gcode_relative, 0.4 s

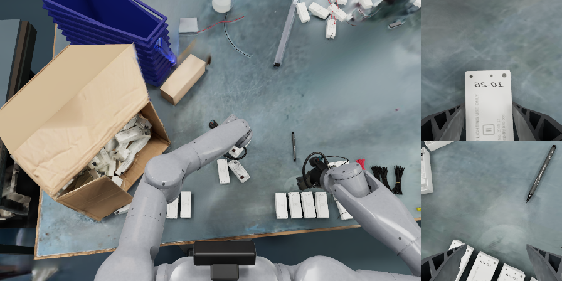R 330 -306 153, 34 19 -92, 43 -90 -3, 53. L 514 -17 24, 26 20 -95, 79 -61 8, 38. Camera 50 34 1220, 36 -1 -93, 0 -100 1

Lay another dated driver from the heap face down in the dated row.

T1 G91 G1 X35.0 Y-21.9 Z24.9 A1.1 B-3.2 C7.6 S57.4
T2 G91 G1 X-11.6 Y-8.4 Z43.6 A0.0 B0.1 C-0.3 S21.8
